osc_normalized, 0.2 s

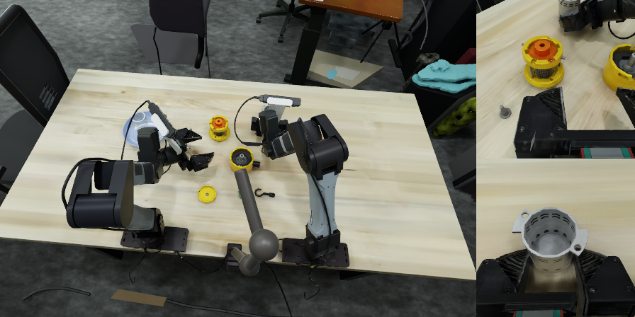R 503 -91 13, 87 -1 -50, -1 -100 0, 56. L 307 133 92, 61 -72 -34, -76 -65 0, 74. Camera -170 -8 846, 50 3 -87, 9 -100 2

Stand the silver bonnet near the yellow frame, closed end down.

[0.002, 0.001, 0.000, 0.000, 0.000, 0.000, -0.01, 0.000, 0.000, 0.000, 0.000, 0.000, 0.000, -0.59]
